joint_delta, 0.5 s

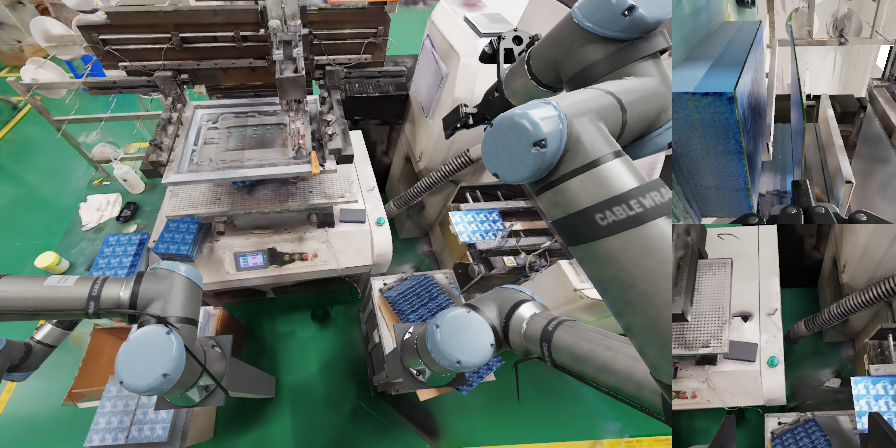R joints -71 -54 -111 -78 82 15, 374 -354 629, 46 2 -89, 3 -100 0, 88. L joints 5 -156 -90 -114 32 90, 318 740 89, 89 -45 0, 0 0 100, 2. Camera -92 -32 998, 55 -6 -83, -7 -100 2

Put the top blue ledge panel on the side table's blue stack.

L500454527520500500514
